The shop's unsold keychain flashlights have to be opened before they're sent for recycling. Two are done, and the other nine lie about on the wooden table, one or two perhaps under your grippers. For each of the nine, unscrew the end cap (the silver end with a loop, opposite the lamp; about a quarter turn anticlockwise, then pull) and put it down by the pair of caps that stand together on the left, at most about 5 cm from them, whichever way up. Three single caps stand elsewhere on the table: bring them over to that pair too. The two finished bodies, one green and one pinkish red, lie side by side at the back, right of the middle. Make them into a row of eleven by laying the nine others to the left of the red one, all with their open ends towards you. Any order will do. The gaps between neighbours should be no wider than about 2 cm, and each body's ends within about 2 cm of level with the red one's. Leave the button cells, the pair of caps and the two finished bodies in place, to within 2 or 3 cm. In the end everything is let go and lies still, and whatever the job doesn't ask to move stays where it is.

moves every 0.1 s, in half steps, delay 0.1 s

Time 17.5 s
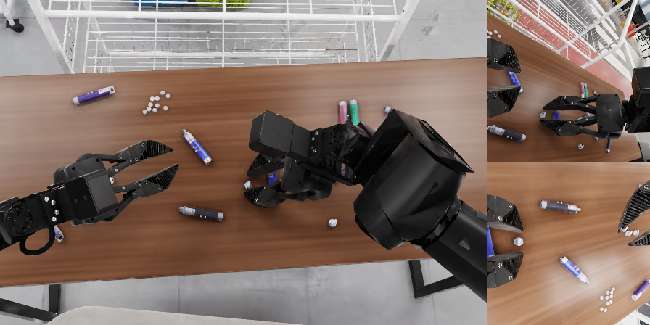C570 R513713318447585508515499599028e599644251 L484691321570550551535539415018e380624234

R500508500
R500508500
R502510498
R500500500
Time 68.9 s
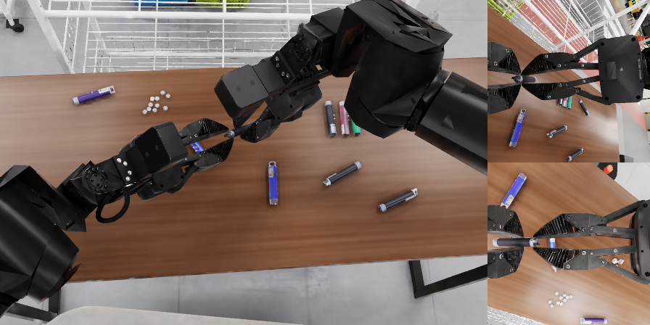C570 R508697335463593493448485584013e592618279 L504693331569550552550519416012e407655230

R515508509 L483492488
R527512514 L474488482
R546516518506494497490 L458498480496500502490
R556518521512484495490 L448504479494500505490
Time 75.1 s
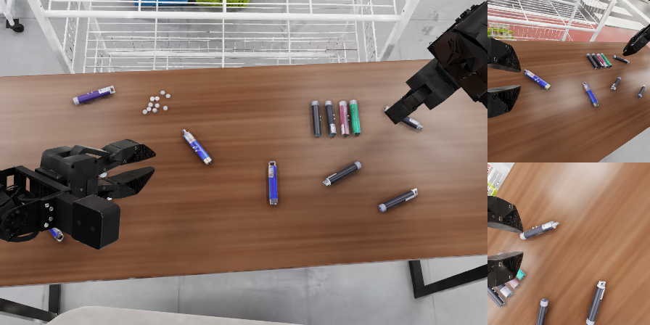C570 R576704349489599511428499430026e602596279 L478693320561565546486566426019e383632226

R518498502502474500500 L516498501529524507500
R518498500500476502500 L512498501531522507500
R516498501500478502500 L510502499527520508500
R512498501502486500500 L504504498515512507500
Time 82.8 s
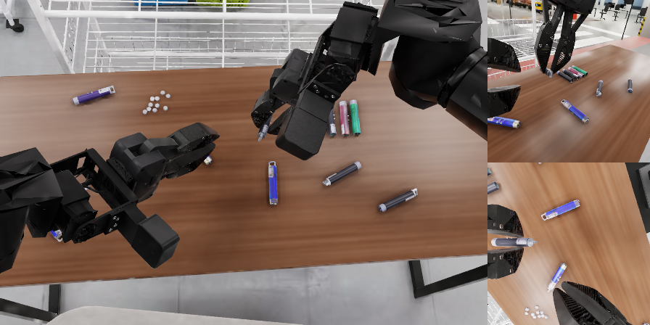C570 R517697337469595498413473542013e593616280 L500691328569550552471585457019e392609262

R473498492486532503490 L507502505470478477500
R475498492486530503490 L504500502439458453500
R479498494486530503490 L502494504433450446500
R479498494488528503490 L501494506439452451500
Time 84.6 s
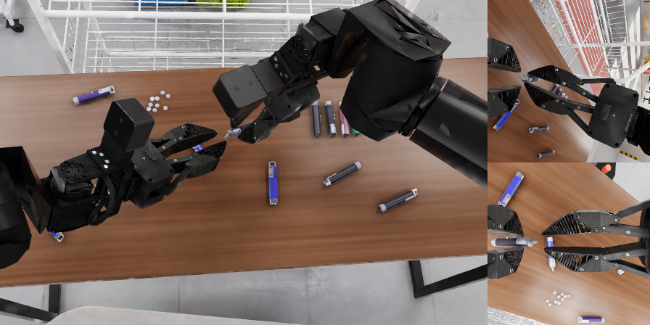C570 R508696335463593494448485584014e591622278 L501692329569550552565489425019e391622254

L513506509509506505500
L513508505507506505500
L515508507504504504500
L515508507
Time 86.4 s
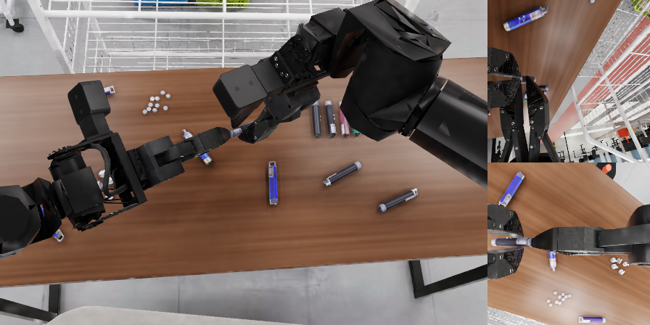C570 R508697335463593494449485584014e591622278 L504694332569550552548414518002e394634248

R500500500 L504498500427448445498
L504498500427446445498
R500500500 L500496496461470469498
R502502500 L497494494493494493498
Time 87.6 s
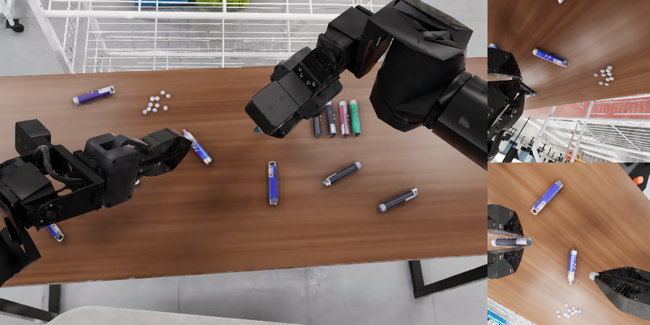C570 R520701340470596499428479567014e594620277 L486695328565558549523424560002e387633237

R552516519517474486490 L440518500506514522498
R548516518515472485490 L438516502506514520498
R546516516515472485490 L436516504506514520498
R540514516515470485490 L436518502506514522498
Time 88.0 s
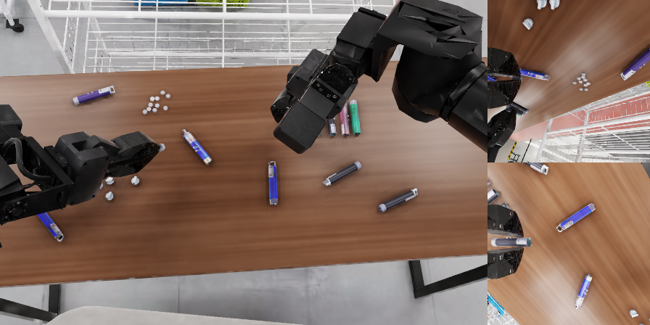C570 R529704343479598505414479547014e595617278 L474699327561566544541426554002e383628235

R535514513513470485490 L436518502506514522498
R529514513513472485490 L438516500506514520498
R523514510513470485490 L442516501504514520498
R519514508512470483490 L448516501504516520498
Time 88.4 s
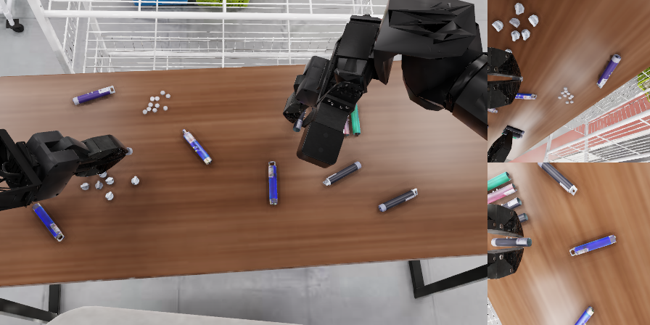C570 R534707344488599511404486524014e593615280 L461703327555573541558432545002e381624236

R515516507510470483490 L456512502506518520498
R511516505508470483490 L460512502504516520498
R509516505509474485490 L470512501504516518498
R505514506507478487490e484506505 L474512502504518518498
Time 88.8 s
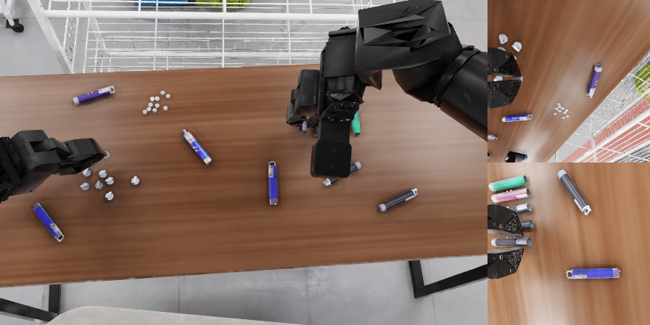C570 R536710345497599516400496501014e591614282 L453706326548579537572440535002e381622238

R504514502503488492490e488510501 L482510502502518518498
R502512502 L484508503502518518498
R506508503 L490510501503518516498
R504504502 L494512503501518516498
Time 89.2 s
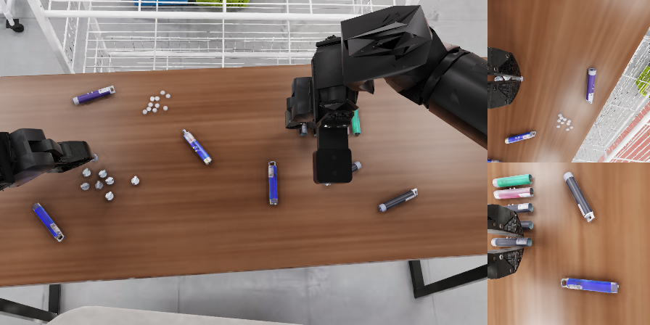C570 R536712345499599517400500496014e589615282 L449709326542585532584450523002e382621241

R504502502 L498508500501512510498
R504502502 L502506504501510506498
R504502504 L500512500501512510498
R504502504 L502510502501508506498
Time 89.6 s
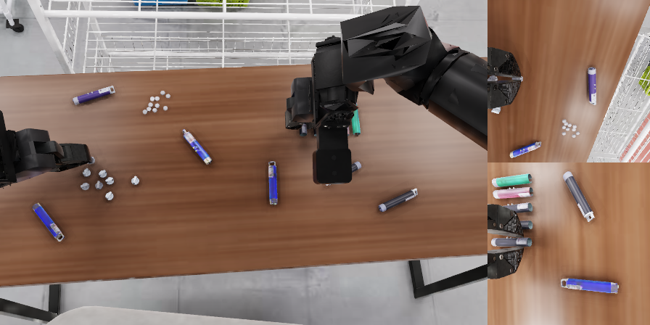C570 R536712345499599517400500496014e589615282 L448711326538588529589457515002e384621244

R504502502 L504510500
R504502502500502500514 L502506500500500500514
R504502502500502500505 L504502500500500500512
R504500504 L504500500500500500509
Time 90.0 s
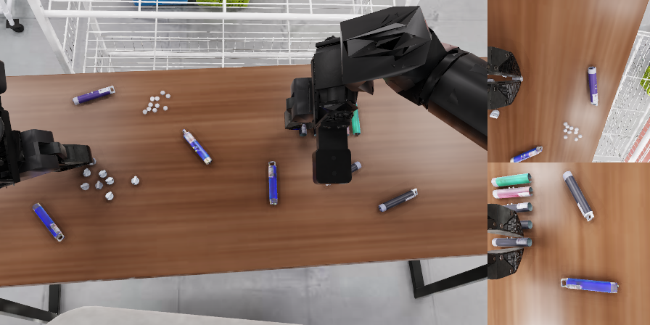C570 R536713345499599517400499496019e589615282 L448713326537588528589458515011e384622245

R504500504
R504500504 L504500500
R504500504 L504500500
R504500504 L504500500
R504500504 L504500500
R504500504 L504500500
R504500502
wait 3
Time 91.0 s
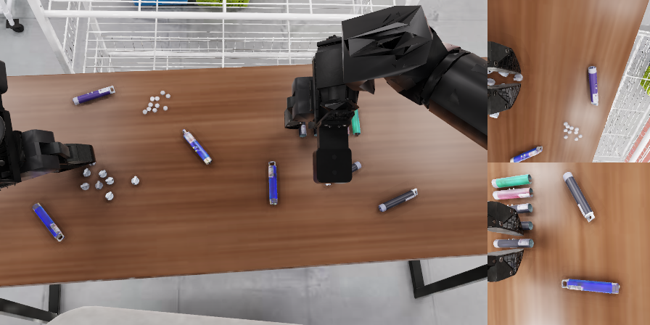C570 R537713345499599517400500497018e590615282 L448713326537588528589458514013e384621245

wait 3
R500486500 L498484498
R500472498 L496470496
R505462489500510500509 L500460496508510499500
R512462481500520500509 L510456495514520501500
R519476468498526500507 L523462492518526500506
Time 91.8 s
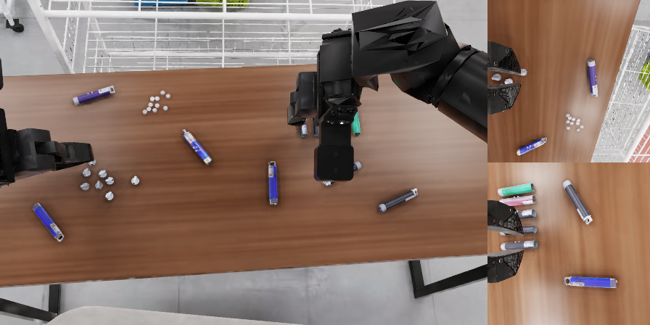C570 R539705343502599517400500507025e595614279 L450705325540586530590457503014e382619243

R524486460496532502500 L534468495522530500506
R526494457498534502500 L535476493524532502505
R526498457498532500500 L537476492524530502500
R520500458496532500500 L539478492524528502500
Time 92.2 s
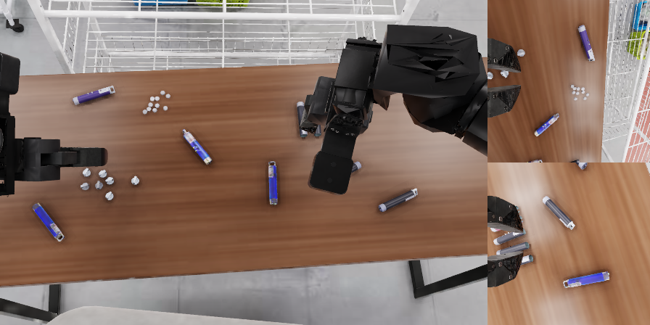C570 R545704335505599515405500533027e603616273 L458700324547581535588460475019e381618242

R521500464498532500500 L541482492524530504500
R517502470500532500500 L543484490524530504500
R514502473498534500500 L543484492524528504500
R510502475498534502500 L541486490526526504500
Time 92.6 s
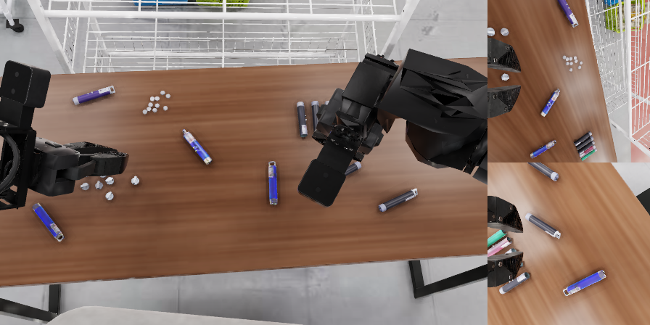C570 R549703330509599513415501553027e607617269 L466697323552576539582468452019e381618241

R510502479500532500500 L541486490526526504500
R510502479500532500500 L539488488526526504500
R506502481500534500500e499522488 L535486493526526504500
R508502483500534498500e495522490 L527492491527524506500
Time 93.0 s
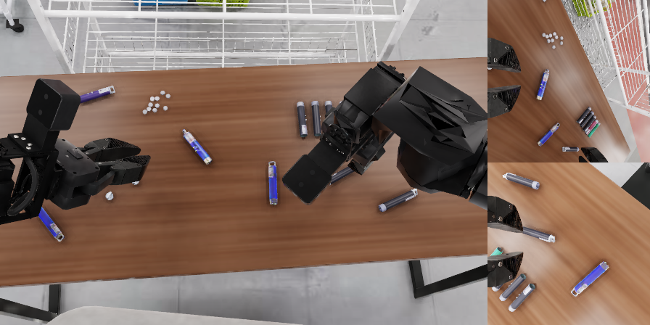C570 R552703327512599511432500573027e608620266 L475694322558569543571483432019e380618240

R502504484500532500500 L524492494529524505500
R503502486502528500500 L521494490527524506500
R503502488502524500500 L517494492529522507500
R497502490500512500500 L516496495529520507500
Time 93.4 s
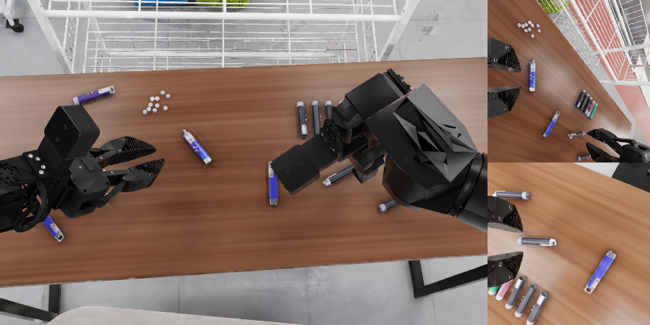C570 R554704324515598509450500587027e607623265 L480692322564560548557506418019e380619238

R495500494 L515498493527518506500
L508500495516512504500
Re501486510 L505500493516512504500
Re501484510 L508494499529518507500
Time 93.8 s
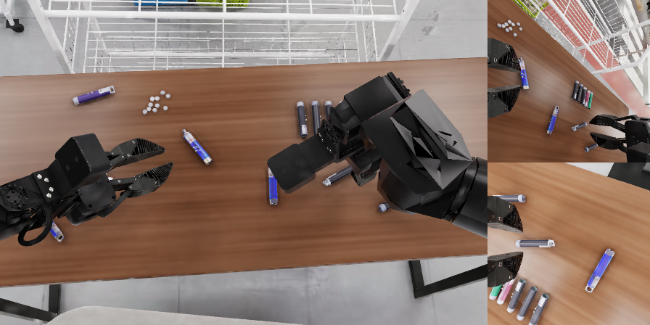C570 R553704324515599508451500587027e607623265 L483691321567555550548520414019e380620237

L508500495527516508500
L506502497521512506500
L500502500510506503500
L496502500
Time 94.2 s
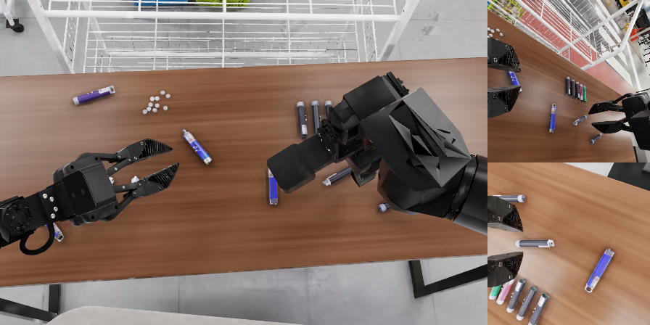C570 R553703324515598509450500587027e607622266 L484691321570550551538535414019e380621236

hold
hold
R496512498
R492524499
R491532495
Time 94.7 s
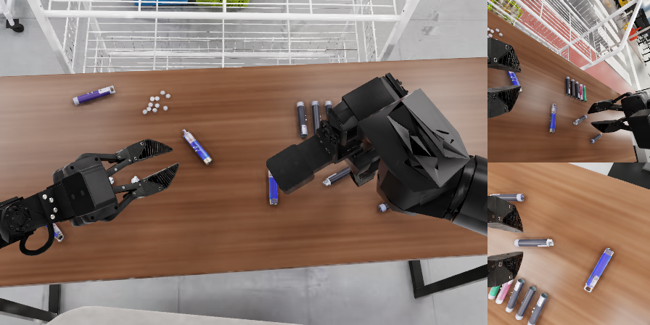C570 R552705324515598509450499587027e606623266 L484691321570550551538535414019e380621236

R491534495
R496534496
R498532496
R500522496
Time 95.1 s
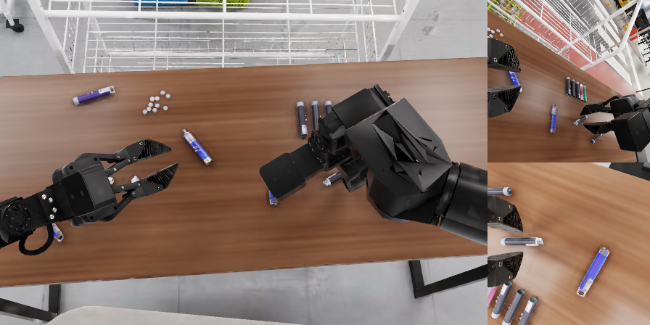C570 R551712324515598509451499587027e604625266 L484691321569550552538535414019e380621236

R498514498
R498506500500500500473
R500504498500500500472
R500504498500500500481
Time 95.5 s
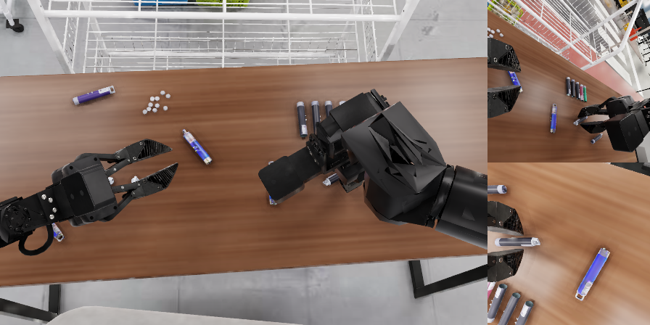C570 R551713324515598509451500587012e604626266 L484691321569550552538535414019e380621236

R500502498498500500488
R500502498498500500488
R500502498500500500488
R500488498
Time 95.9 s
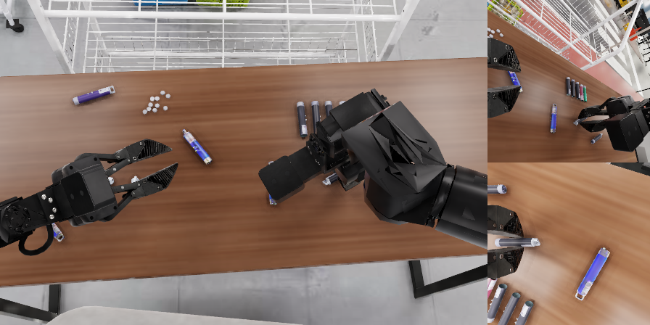C570 R551713324515598509451500587012e604625266 L484691321569550552538535414019e380621236

R500472498
R482460506498498504490
R465454513499498508490
R448462519499498512490
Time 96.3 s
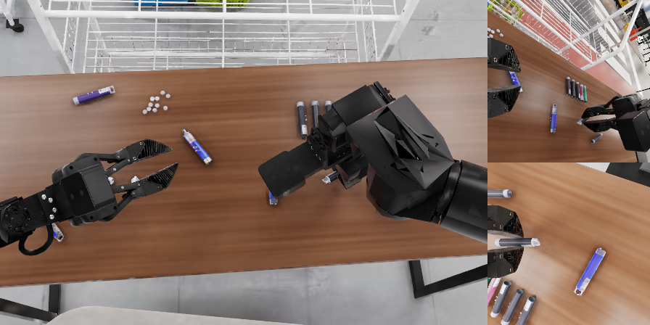C570 R548706324513599508450500587012e603624268 L484691321569550552538535414019e380621236

R436472520497498514490e475490528
R432480522495498514490e469494531 L511498505502502502500
R434482524497498512490 L519498508504502504500
R432484522497498512490 L525496510506504503500
